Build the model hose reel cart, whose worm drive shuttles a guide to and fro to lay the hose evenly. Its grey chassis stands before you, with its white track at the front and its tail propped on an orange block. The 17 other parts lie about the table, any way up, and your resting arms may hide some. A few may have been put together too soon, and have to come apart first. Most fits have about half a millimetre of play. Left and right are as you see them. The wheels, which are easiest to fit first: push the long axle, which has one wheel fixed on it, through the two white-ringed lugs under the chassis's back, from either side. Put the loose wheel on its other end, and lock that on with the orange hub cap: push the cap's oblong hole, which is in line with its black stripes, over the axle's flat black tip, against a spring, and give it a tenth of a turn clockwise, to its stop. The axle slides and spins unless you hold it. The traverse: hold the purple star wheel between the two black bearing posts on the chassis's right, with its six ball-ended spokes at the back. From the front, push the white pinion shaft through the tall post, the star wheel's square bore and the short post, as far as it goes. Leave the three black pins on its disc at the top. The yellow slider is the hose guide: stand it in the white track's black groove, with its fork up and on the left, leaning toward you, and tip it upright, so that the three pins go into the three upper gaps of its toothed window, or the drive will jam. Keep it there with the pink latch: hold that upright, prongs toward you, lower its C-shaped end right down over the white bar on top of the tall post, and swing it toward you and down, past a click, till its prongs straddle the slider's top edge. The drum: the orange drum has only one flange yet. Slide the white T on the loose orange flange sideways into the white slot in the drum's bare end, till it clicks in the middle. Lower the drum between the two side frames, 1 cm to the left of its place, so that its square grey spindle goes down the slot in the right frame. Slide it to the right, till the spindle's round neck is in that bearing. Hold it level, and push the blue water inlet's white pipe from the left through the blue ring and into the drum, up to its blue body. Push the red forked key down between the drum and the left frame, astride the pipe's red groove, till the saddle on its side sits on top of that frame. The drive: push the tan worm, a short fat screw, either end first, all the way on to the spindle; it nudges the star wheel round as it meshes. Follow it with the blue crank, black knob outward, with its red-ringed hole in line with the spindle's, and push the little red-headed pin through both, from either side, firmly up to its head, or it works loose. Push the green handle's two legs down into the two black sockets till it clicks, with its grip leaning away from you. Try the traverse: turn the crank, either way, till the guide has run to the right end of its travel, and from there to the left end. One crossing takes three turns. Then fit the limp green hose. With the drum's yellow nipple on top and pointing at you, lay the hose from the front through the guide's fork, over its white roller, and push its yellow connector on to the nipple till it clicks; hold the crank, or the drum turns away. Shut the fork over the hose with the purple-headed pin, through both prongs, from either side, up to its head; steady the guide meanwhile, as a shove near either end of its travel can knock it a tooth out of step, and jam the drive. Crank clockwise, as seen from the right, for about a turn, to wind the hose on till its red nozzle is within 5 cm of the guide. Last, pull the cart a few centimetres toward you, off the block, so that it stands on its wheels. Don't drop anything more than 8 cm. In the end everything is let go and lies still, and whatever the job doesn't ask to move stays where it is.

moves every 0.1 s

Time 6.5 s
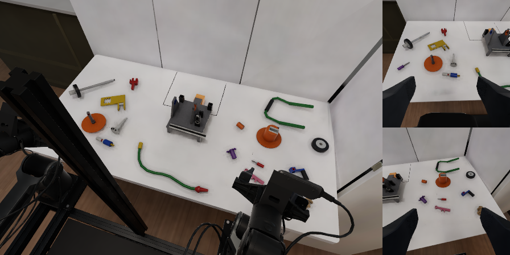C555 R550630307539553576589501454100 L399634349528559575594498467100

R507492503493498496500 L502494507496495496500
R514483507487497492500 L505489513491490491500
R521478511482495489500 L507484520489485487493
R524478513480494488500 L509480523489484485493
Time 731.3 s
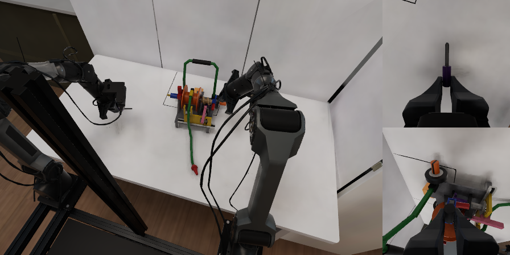C555 R528661400463585538480533408015 L428671395522597514505513401012

L532495502504505499490
L536495502504506499490
L544494501504507499490
L533497501503505499490
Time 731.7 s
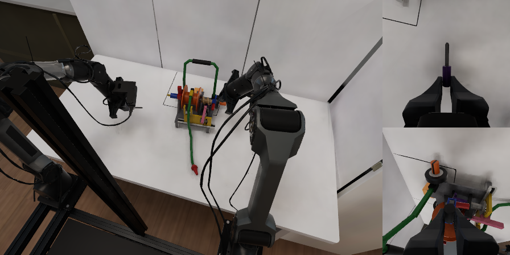C555 R528661400463585538480533408015 L438669395524596516498517401012

L533497500502505499490
L537496499503506500490
L545494499503507500490
L532497498502505500490
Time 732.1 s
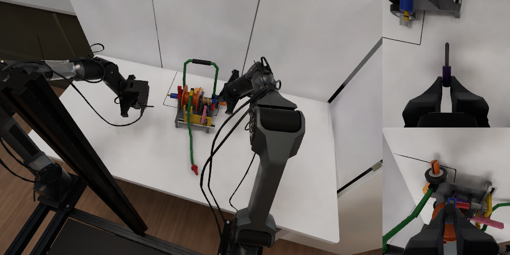C555 R528661400463585538480533408015 L450666395525595518492520402012

L532498497501505500490
L535497497502506500490
L541496496502506500490
L532497496502505500490
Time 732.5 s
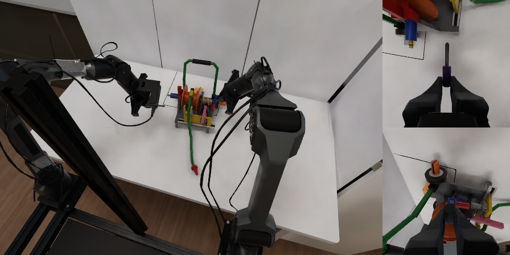C555 R528661400463585538480533408015 L460664394527595519487523404012

L527498497501504500490
L524499497501504500490
L524500497501504500490
L521500497501504500490
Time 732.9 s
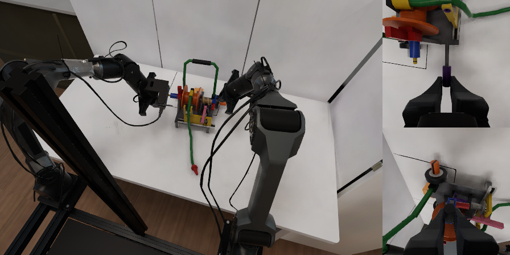C555 R528661400463585538480533408015 L467663394527594519484524404012

L518501497500503500490
L515501498500503500490
L514502498
L513502498
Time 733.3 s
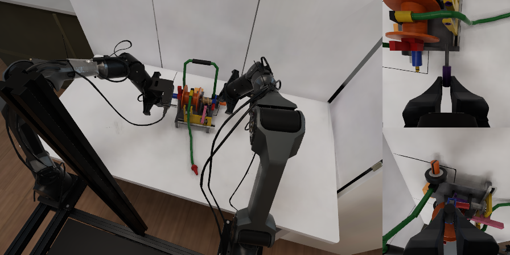C555 R528661400463585538480533408015 L471662394528594519481525405012

L513502497501502500490
L513501497
L510502498
L507503498
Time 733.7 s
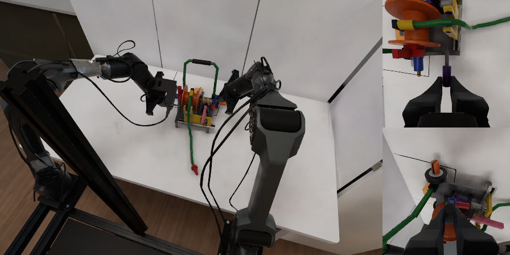C555 R528661400463585538480533408015 L473662394528594519481526405012

L505504498
L505504498
L505504498
L505504498
L504502499
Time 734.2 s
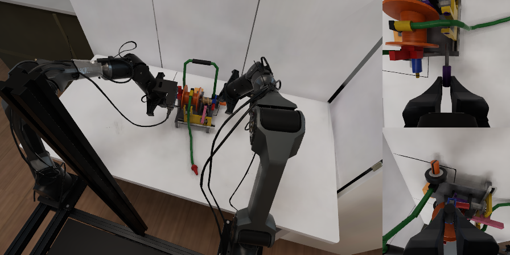C555 R528661400463585538480533408015 L474662393528594519480525405012

L503501500
L502500501
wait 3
L503499501
L506499501
L507499500
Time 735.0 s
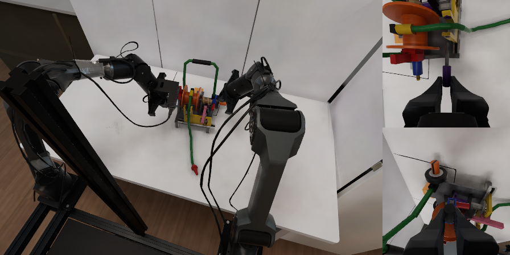C555 R528661400463585538480533408015 L476662393528594519480525405012

L507499500
L504500499
hold
hold
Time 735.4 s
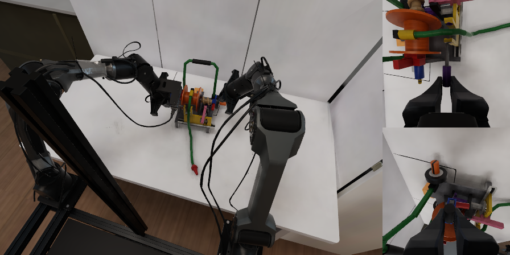C555 R528661400463585538480533408015 L477662394529594520480526406012

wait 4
L499500499
L499499498500501500490
L501499498
L503500498
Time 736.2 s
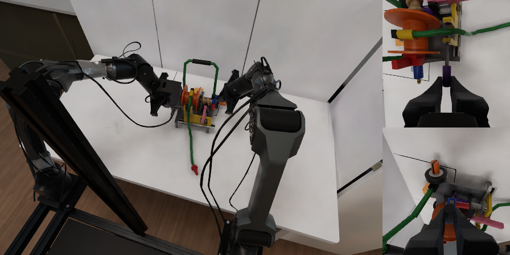C555 R528661400463585538480533408015 L477662393528594519480526405012

L505500498
L505500499
L506500499
L506499499
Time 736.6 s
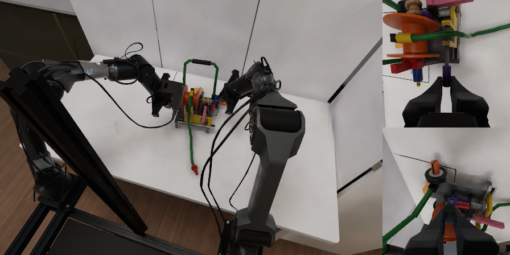C555 R528661400463585538480533408015 L479663393528594519479526406012

L506499499
L506499499
L504499499
L503499499
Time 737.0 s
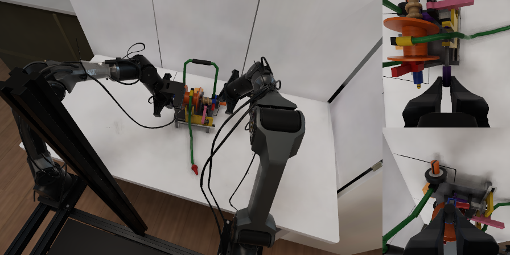C555 R528661400463585538480533408015 L480663392528594519479526406012

L502499499
L502499499
L502499499
L502499499
L502499500
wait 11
L502500500
L504499499
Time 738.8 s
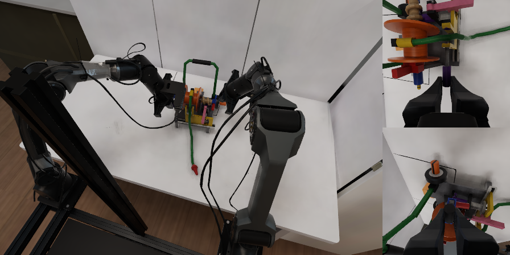C555 R528661400463585538480533408015 L481662392528594519479526406012

L506499499
L506499498
L505500498
L505500498
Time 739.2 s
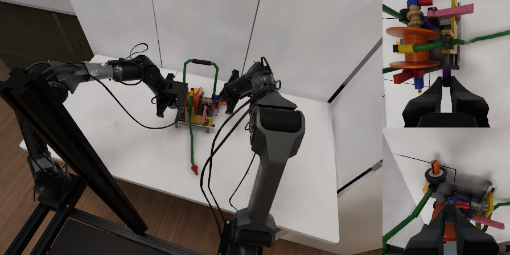C555 R528661400463585538480533408015 L483662392529594519479526406012

L504500498
L504500498
hold
hold
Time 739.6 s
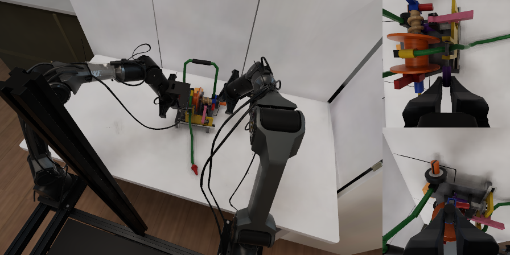C555 R528661400463585538480533408015 L485662391530593519479526406012

L498500500
L497500500
L497500500
L497500500
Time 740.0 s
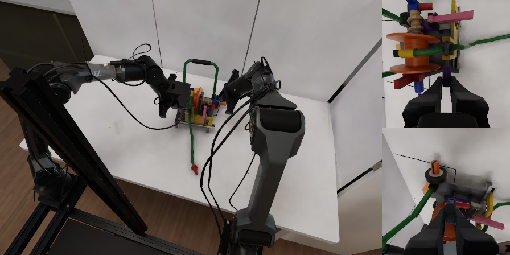C555 R528661400463585538480533408015 L485662391529594519479526406012

hold
hold
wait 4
L502500500
L504499500
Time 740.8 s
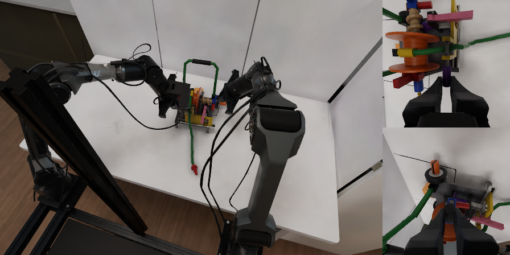C555 R528661400463585538480533408015 L485662391529594519479526406012

L506499499
L507500498
L507501498
L508502498
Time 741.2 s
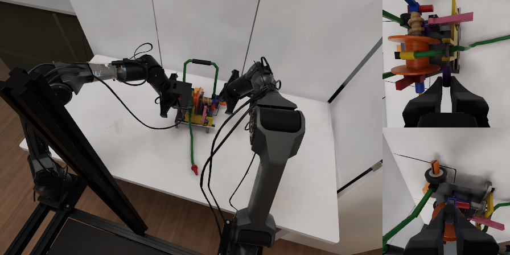C555 R528661400463585538480533408015 L486662391528594519479526406012

L509502498
L509502498
L507501498
L506501498
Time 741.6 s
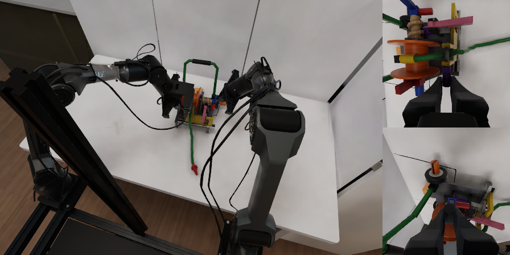C555 R528661400463585538480533408015 L487662391528594519479526406012

L504501499
L504501499
L504501499
L504501499
L503500499
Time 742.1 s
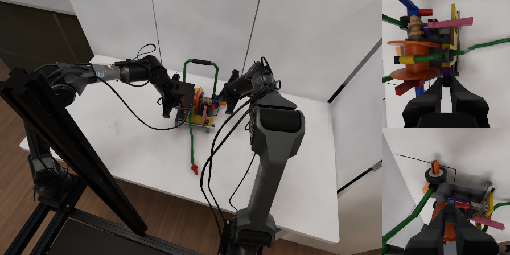C555 R528661400463585538480533408015 L488662391528594519479526406012

L503500499
L502501499
L502500499
L502500500
L502500499
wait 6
L500500500
L499500501
L499500500500500500519
L499500500500500500519
L499501501500500500514
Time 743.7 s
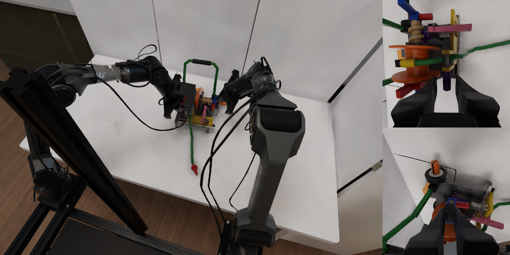C555 R528661400463585538480533408015 L489662390530593520478527406029

L495501502
L492502503
L492501503
L493501503
L494501501
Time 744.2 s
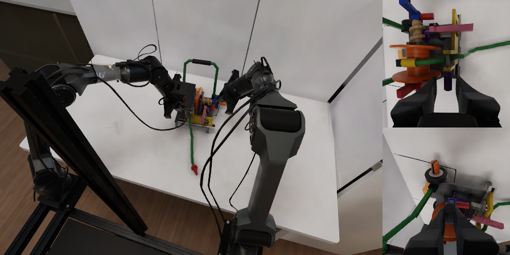C555 R528661400463585538480533408015 L489662391529593520479527406030

L491487497
L488473493
L486465495499498499500
L487463499498495498500
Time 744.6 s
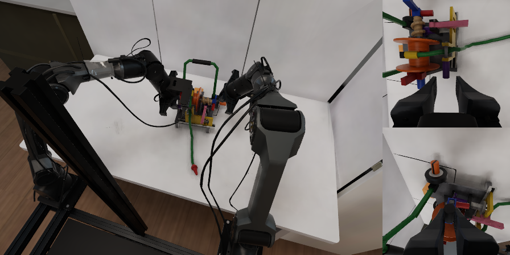C555 R528661400463585538480533408015 L486657389527594519479525405030

L490475508496489496500
L491487515494483495500
L492494520492479494500
L492496522492477493500
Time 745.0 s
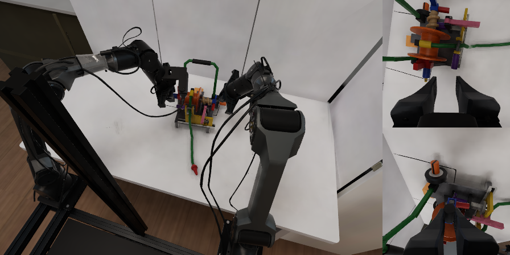C555 R528661400463585538480533408015 L482651393529594518495521402030

L493498522491477493500
L493501522491477493500
L493501521491478493500
L493500521491478494500
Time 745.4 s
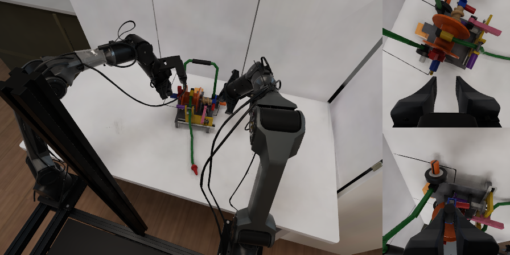C555 R528661400463585538480533408015 L479651401531593517524509403030

L492499522491478493500
L491499522491477493500
L491500522491477493500
L491500522491477493500
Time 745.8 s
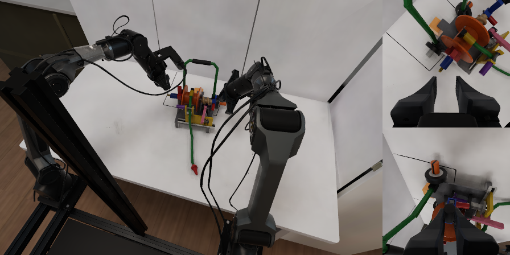C555 R528661400463585538480533408015 L476651408534593516548498412030

L490500522491478493500
L489499522491478493500
L489499523491478493500
L488499523492478493500
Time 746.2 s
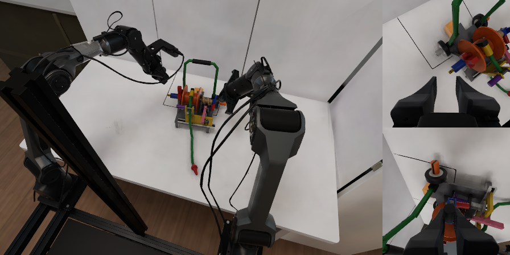C555 R528661400463585538480533408015 L472651415536592516567486427030

L488499522492478492500
L488499521491478492500
L491499520491478492500
L493500518490478492500
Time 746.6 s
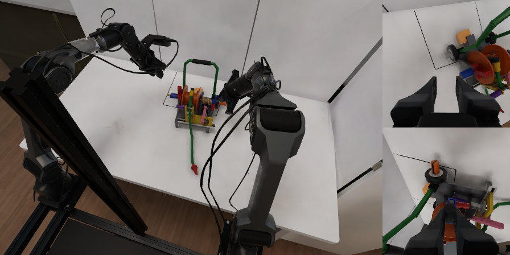C555 R528661400463585538480533408015 L468651422539590517582474448030

L497502513489479492500
L501504510488480492500
L505505506487481493500
L508507504486481493500
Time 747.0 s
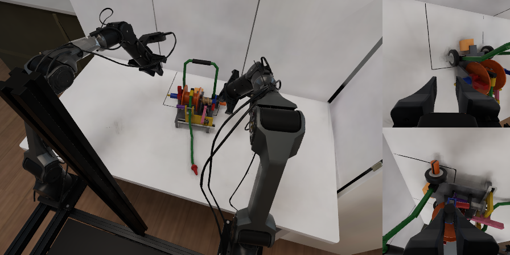C555 R528661400463585538480533408015 L468653425542589514588463472030

L510507502485481493500
L510508501485481493500
L510508501484482493500
L510507501484482493500
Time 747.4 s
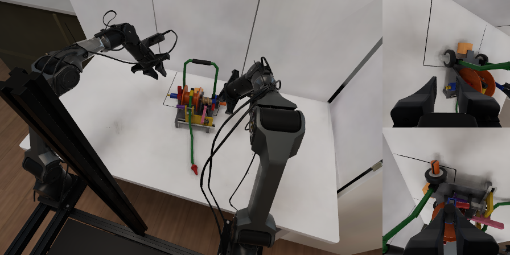C555 R528661400463585538480533408015 L472656425546588509589454498030

L511507501484482493500
L511507501484482494500
L510507501484482494500
L510507501484482495500
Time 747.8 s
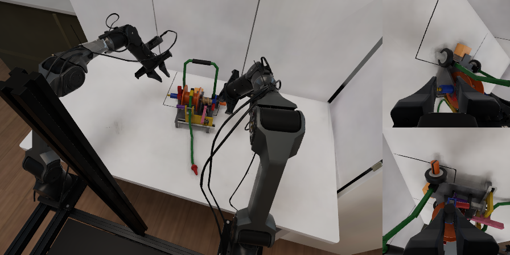C555 R528661400463585538480533408015 L475659425550586503583450524030

L510507500484482495500
L510507500483482495500
L510506500483482495500
L509506501483483495500
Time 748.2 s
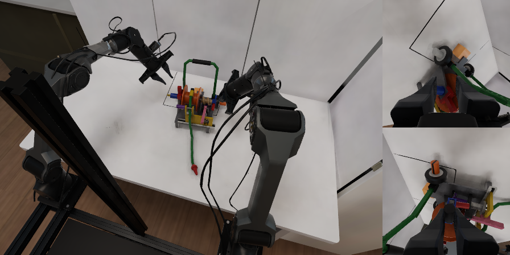C555 R528661400463585538480533408015 L478661426555584499573453549030

L509506501483483495500
L509506501483483496500
L509506500482483496500
L509506500482483496500
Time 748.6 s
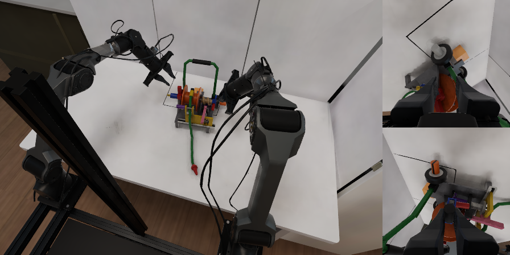C555 R528661400463585538480533408015 L481663426558581495561460568030

L510506500482484496500
L509506500481484496500
L509506500481484497500
L508505500481484497500
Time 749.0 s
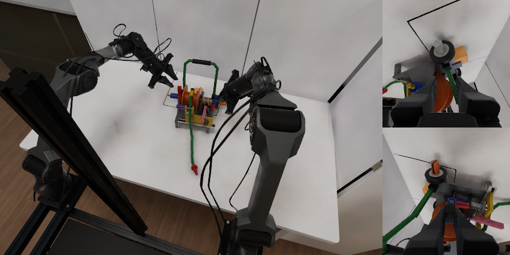C555 R528661400463585538480533408015 L483666427563577490546473585030

L506503500487489498500
L506502500487490498500
L506503500486489498500
L505502500488491498500
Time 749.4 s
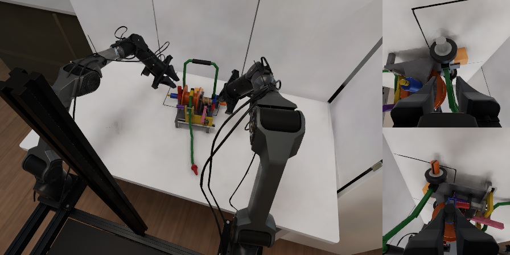C555 R528661400463585538480533408015 L486668427566574487532488594030

L505503499486490498500
L506504500485489498500
L505502500488491499500
L503501499492494499500
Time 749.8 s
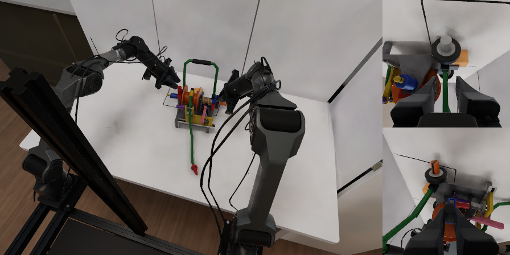C555 R528661400463585538480533408015 L487669427568571485521501598030

L501499499497498499500
hold
hold
hold
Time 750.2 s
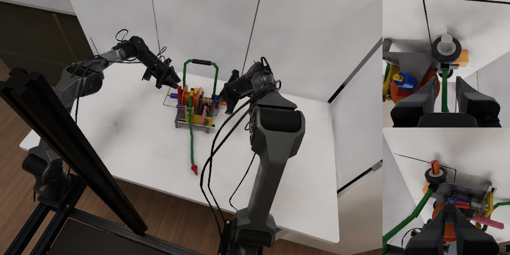C555 R528661400463585538480533408015 L487669427569571485519502598030

hold
L506507496
L511512494501501500500
L513514494
L515514495
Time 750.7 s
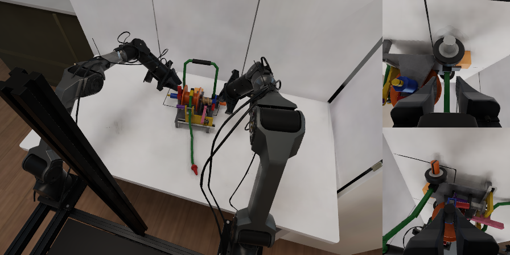C555 R528661400463585538480533408015 L488671426569571484520502598030

L514513496
L512512497
L511510498502500499500
L509507498
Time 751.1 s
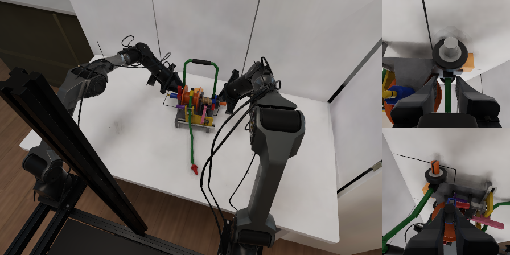C555 R528661400463585538480533408015 L491674425569571484520502598030

L509507498
L509507498
L510508498
L509507498
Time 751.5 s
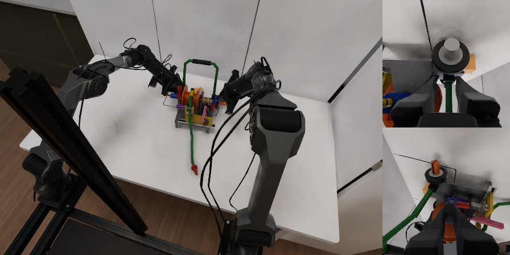C555 R528661400463585538480533408015 L493676424569570484520502598030

L508504499
L506502500
L505502501
L505501501
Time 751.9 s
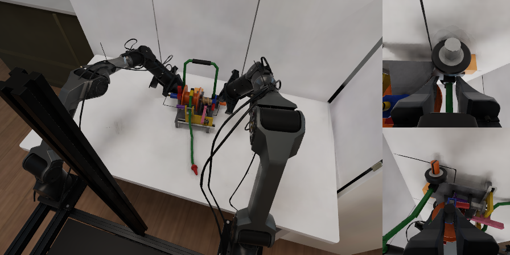C555 R528661400463585538480533408015 L493677424569570484521502598030

L504501501501500500470
L504501500501500500470
L502501499500500500483
L502501499500501500483
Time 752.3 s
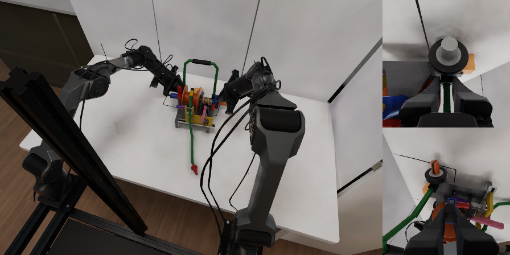C555 R528661400463585538480533408015 L494677425570570486520500598018

L502501498500501500483
L502501498
L502501499
L502501499
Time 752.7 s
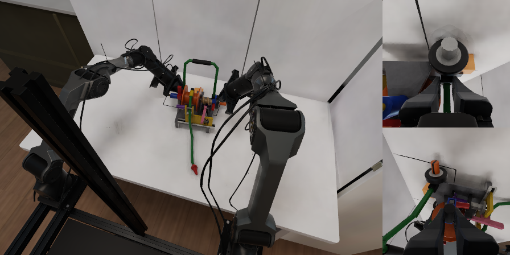C555 R528661400463585538480533408015 L494677425570570485520500598018

L501501498
L501501498
L501501498
L501501498
L501500498
R501499503 L501500498
R502499505 L501501498
R503499508
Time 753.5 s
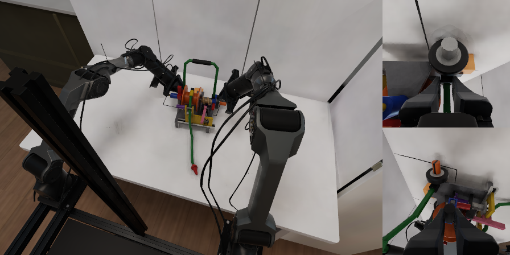C555 R528661401463585538480533408015 L494677425570570485520500598018

R504499509
R505499509500501500490
R505499509
R506499509
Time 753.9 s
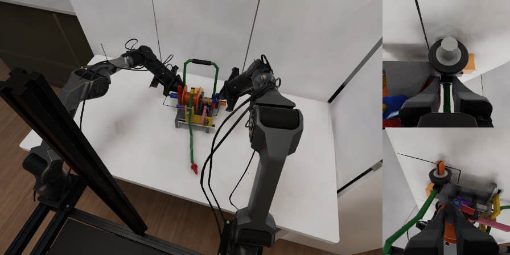C555 R529661403463585538481533408015 L494677425570570485520500598018

R506501509
R506501509
R506502510
R506503509
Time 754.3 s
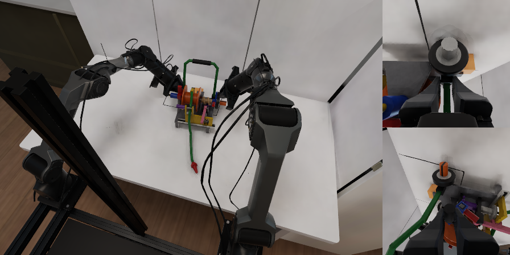C555 R529662406463585538481533408015 L494677425570570485520500598018

R506504508
R505504508
R505505507
R505505507
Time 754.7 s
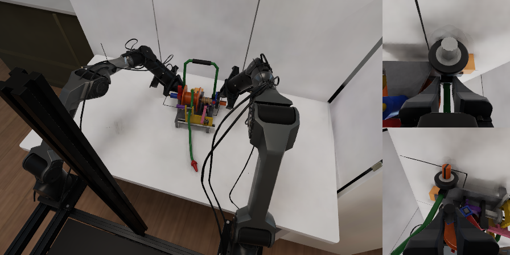C555 R530664408463585538481533408015 L494677425570570485520500598018

R505506506
R505507506
R505507505
R505508505
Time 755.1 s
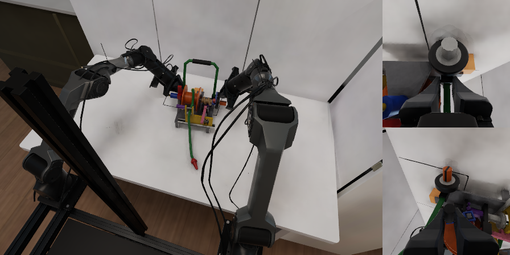C555 R530666409463585538480533408015 L494677425570570485520500598018

R504508504
R504508503
R503508503
R503509502
